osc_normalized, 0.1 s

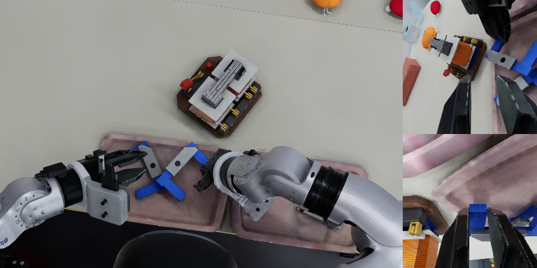R 256 -6 34, 24 39 -89, -82 57 3, 16. L 227 95 120, 50 -73 -47, -73 -5 -68, 23. Camera 84 -18 916, 24 3 -97, 14 -99 0

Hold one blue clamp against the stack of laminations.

[-0.002, -0.001, -0.005, 0.000, 0.000, 0.000, 1.00, 0.000, 0.000, 0.000, 0.000, 0.000, 0.000, 0.42]
